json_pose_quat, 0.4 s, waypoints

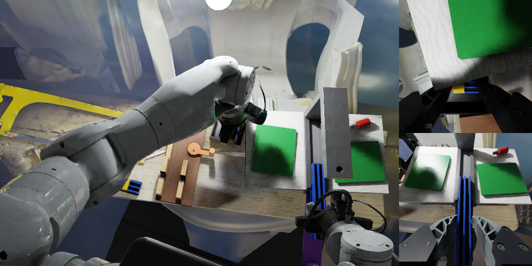R 274 -197 96, 46 14 -88, 31 -95 1, 32. L 407 44 30, 1 -17 -99, -100 -4 0, 51. Camera 88 22 992, 27 10 -96, 35 -94 0
{"right": {"position": [0.274, -0.197, 0.096], "rotation": [0.036, -0.956, -0.152, -0.247], "gripper": 0.032}, "left": {"position": [0.407, 0.044, 0.030], "rotation": [0.058, 0.717, -0.692, 0.063], "gripper": 0.051}}

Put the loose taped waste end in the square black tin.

{"right": {"position": [0.272, -0.195, 0.096], "rotation": [0.035, -0.956, -0.152, -0.247], "gripper": 0.044}, "left": {"position": [0.407, 0.043, 0.030], "rotation": [0.060, 0.718, -0.691, 0.064], "gripper": 0.010}}
